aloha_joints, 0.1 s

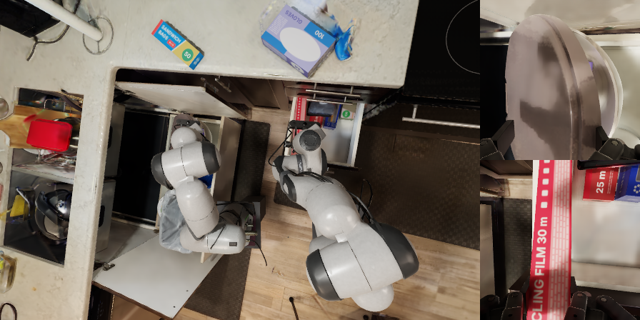R joints 16 0 8 -160 21 161 11, 351 -77 605, -1 12 -99, -12 -99 -12, 44. L joints 0 48 19 -134 -39 194 57, 424 546 460, 9 40 -91, -10 -90 -41, 88. Camera 302 -92 1775, -1 24 -97, -2 -97 -24
[-0.006, 0.833, 0.323, -2.340, -0.688, 3.381, 0.997, 0.99, 0.288, 0.003, 0.138, -2.793, 0.366, 2.814, 0.190, 0.50]

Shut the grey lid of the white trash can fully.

[0.048, 0.906, 0.273, -2.298, -0.676, 3.417, 0.970, 1.00, 0.294, -0.177, 0.156, -2.838, 0.344, 2.651, 0.262, 0.05]
